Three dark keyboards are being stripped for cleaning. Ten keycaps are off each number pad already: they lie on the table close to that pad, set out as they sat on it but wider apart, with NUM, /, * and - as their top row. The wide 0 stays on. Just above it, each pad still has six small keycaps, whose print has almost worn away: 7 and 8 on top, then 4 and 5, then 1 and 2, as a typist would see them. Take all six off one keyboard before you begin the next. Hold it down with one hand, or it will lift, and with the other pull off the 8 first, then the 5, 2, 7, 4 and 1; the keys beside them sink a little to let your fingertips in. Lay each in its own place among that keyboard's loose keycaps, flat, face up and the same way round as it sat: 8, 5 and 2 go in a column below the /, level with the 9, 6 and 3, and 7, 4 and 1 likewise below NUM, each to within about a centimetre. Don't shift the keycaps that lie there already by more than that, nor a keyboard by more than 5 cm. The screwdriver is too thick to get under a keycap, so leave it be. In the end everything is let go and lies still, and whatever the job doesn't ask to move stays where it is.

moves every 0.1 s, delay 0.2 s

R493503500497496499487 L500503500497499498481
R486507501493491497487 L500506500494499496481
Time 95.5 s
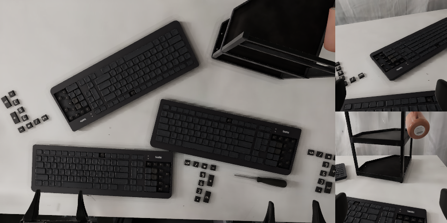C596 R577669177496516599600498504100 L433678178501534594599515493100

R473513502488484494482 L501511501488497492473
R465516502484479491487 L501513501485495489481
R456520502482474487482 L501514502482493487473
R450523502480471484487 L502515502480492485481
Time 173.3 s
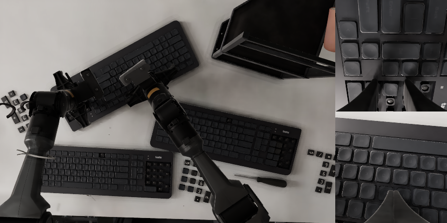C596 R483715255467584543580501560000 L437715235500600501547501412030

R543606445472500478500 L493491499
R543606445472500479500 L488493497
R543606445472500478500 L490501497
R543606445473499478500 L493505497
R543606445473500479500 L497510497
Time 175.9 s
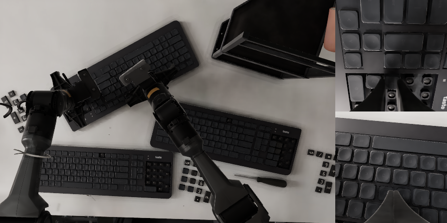C596 R483715255467584543580501560000 L435715235499600499547500412015

R543606445472500479500 L455490494
R543606445472499478500 L441499493
R543606445473499478500 L435500491
R543606445473500478500 L434500491499501499490
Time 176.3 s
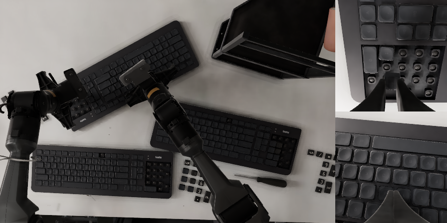C596 R483715255467584543580501560000 L425710234499600500547500412015

R543606445472500479500 L445503492
R543606445472500479500 L455505494
R543606445473499478500 L476513496
R543606445473499478500 L491520498
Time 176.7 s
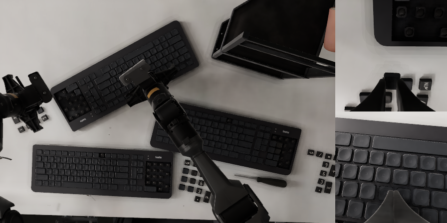C596 R483715255467584543580501560000 L406710232499600500548500412015

R543606445472500479500 L499516500
R543606445472500479500 L502510501
R543606445473499478500 L503504500
R543606445473499478500 L503501500
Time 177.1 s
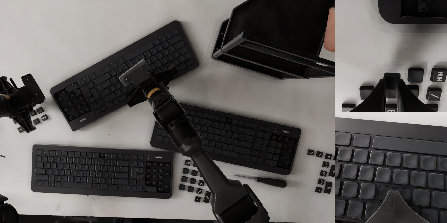C596 R483715255467584543580501560000 L399715231499600498547499412015

R543606445472500479500 L503501500
R543606445472500479500 L503501500
R543606445473499478500 L503501500
R543606445473499478500 L502501499
R543606445472500479500
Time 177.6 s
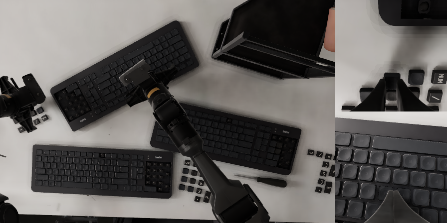C596 R483715255467584543580501560000 L399716231500600499547499412015

R543606445473500479500
R543606445473499478500
R543606445472500478500
R543606445472500478500 L499504500500499500504
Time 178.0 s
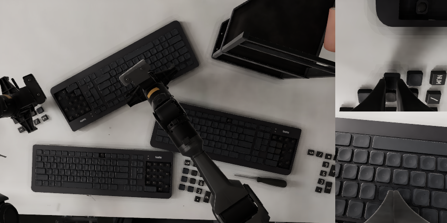C596 R483715255467584543580501560000 L400716231501600498547498412015

R543606445472500479500 L498509499
R543606445473500479500 L499507499500499500514
R543606445473499478500 L499504500500499500509
R543606445473499478500 L501491501
R543606445472500479500 L503481501
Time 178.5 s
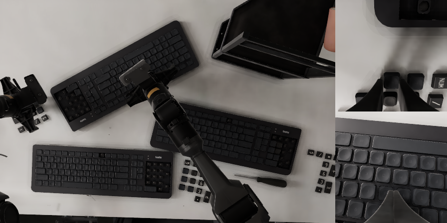C596 R483715255467584543580501560000 L400718231501600498547498412022

R543606445472500479500 L514478505500500500507
R543606445473499478500 L525476508501500501507
R543606445473499478500 L543481513
R543606445472500479500 L556487516
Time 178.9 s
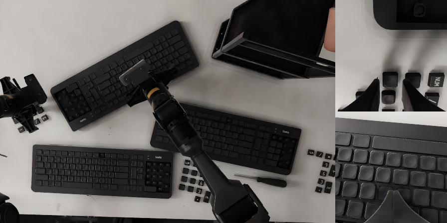C596 R483715255467584543580501560000 L402716231501600498547498412028

R543606445472500479500 L562490517
R543606445473499478500 L563490517501500501500
R543606445473499478500 L552495514
R543606445472500478500 L541501511
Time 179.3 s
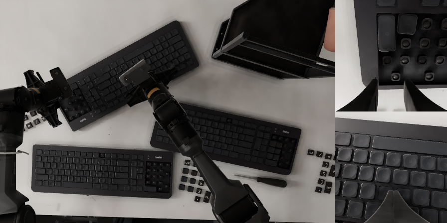C596 R483715255467584543580501560000 L421713236501600499546499411030

R543606445472500478500 L522507506
R543606445473500479500 L507509502
R543606445473500479500 L498511501
R543606445473499478500 L496512501
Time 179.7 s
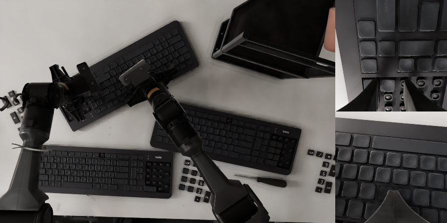C596 R483715255467584543580501560000 L435714239501600499545499411030

R543606445472499478500 L496509500
R543606445472500478500 L496508500
R543606445472500478500 L496508500
R543606445473500479500 L496508500
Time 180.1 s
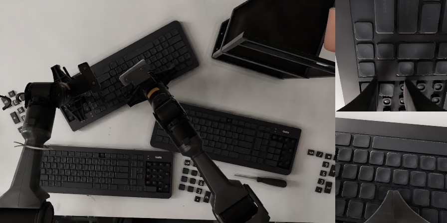C596 R483715255467584543580501560000 L435715239501600498546498411030

R543606445473499479500 L496508500
R543606445473500478500 L496508500
R543606445472500478500 L496508500
R543606445472500479500 L496508500
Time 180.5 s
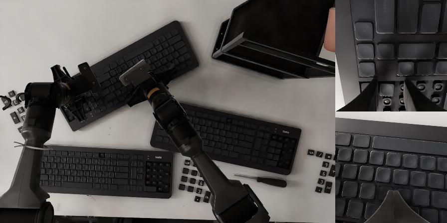C596 R483715255467584543580501560000 L435715239501600499546499411030

R543606445473500478500 L498499500
R543606445472499478500 L499490500
R543606445472500479500 L494491501
R543606445473500478500 L487492503
R543606445472500478500 L489497503
R543606445472500479500 L490502502
R543606445473500479500 L493508501
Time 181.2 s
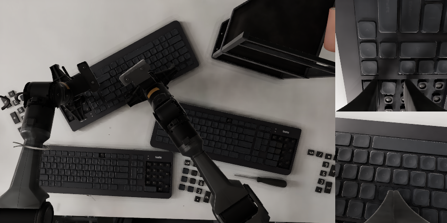C596 R483715255467584543580501560000 L434715239500600499546499411030

R543606445473499478500 L495512500
R543606445472500478500 L495509500
R543606445472500479500 L495507500
R543606445473500478500 L495507500
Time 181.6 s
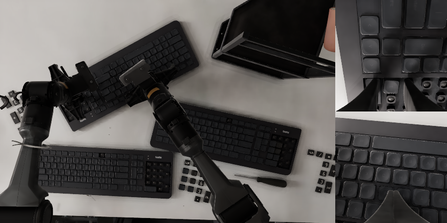C596 R483715255467584543580501560000 L434716239500600499547499412030

R543606445473499478500 L495507500
R543606445472500479500 L495507500
R543606445472500478500 L495507500
R543606445473499478500 L495507500
R543606445473499479500 L495507500
R543606445472500478500 L497503500500500501470
R543606445472500478500 L500500500500500500470
R543606445472500479500 L500501499499500500484
R543606445473500479500 L499501499499500500486
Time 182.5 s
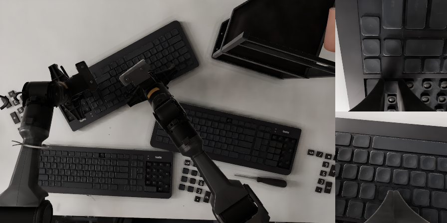C596 R483715255467584543580501560000 L434716240500600499547499412015

R543606445473499478500 L499501499499500500486
R543606445472499478500 L499501500499500500486
R543606445472500479500 L499497500500500501490
R543606445473500479500 L499492500
R543606445472500479500 L499481500
R543606445472499478500 L499470500
R543606445473499478500 L486472499
R543606445473500478500 L473475498
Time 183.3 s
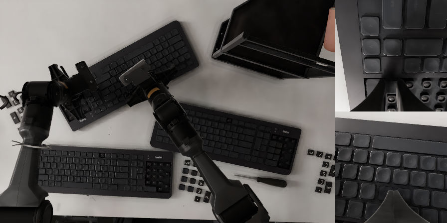C596 R483715255467584543580501560000 L434716240500600499546499411015

R532579458479500484500 L451488497
R521552472486500489500 L437498496
R512532484492500493500 L430500495501499501490
R502507497498500498500 L428502495
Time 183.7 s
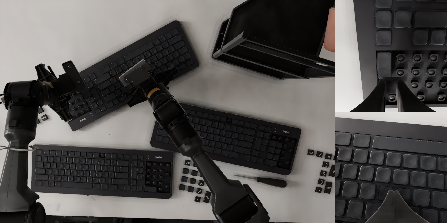C596 R483715255467584543580501560000 L424711239500600498547498411014

R503502496497500497500 L439504497
R504497494496500496500 L450504499500500500490
R505500493496500496500 L472510500
R504503494496499497500 L488517500
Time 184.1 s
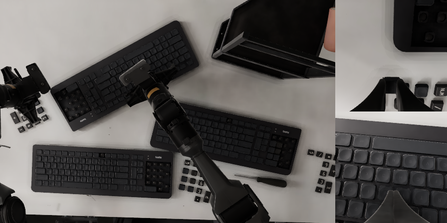C596 R483715255467584543580501560000 L404712238500600499548499412014

R502504495498499498500 L497513500
R502503496 L499507501
R502504497
R501504497
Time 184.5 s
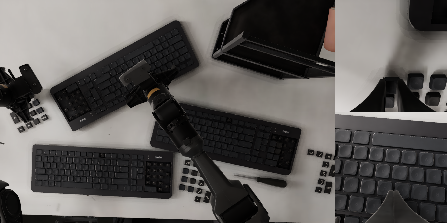C596 R484714254469586541580501560000 L397717237501600497548497412015

R501503497
R501502497
R501502498
R501502498
R500501498
hold
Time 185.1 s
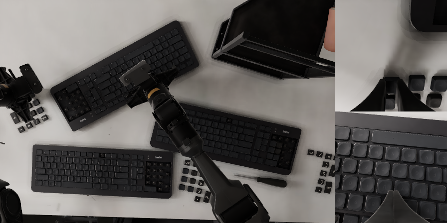C596 R484715253470586540580500560000 L397718237501600498548497412015

hold
R505498497498503500514 L500501500501500501504
R511496494496506501507 L501504500
R523492489493512503500 L500502500501500501514
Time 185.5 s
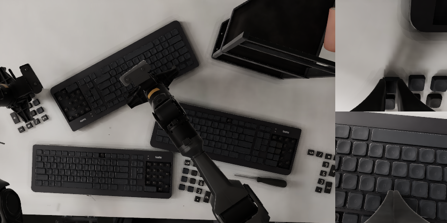C596 R485715253470587539580500560002 L397718237501600498548497412015

R533488486491518504500 L499499500500500501509
R543485484489524505508 L499490501
R547480484489528506508 L499480501
R548479483490531507508 L510479499501499500500
